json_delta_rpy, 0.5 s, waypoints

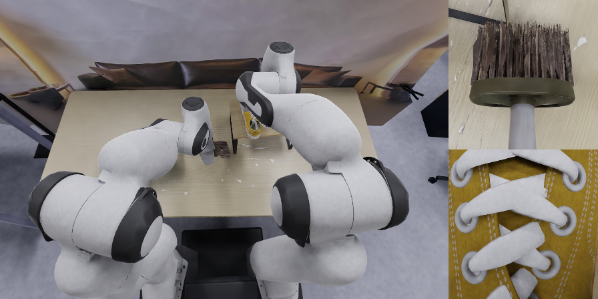R 528 -196 301, -2 4 -100, 33 -94 -4, 69. L 424 43 186, -5 -4 -100, -97 -25 6, 17. Camera -14 -26 1065, 44 -1 -90, -4 -100 -1

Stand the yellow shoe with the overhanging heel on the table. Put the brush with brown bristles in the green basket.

{"right": {"position": {"x": -142.7, "y": 108.3, "z": -7.5}, "rotation": {"roll": -1.6, "pitch": -0.7, "yaw": 7.7}, "grip": 0.36}, "left": {"position": {"x": 8.8, "y": 175.3, "z": 103.5}, "rotation": {"roll": 17.5, "pitch": 0.9, "yaw": 0.3}, "grip": 0.00}}
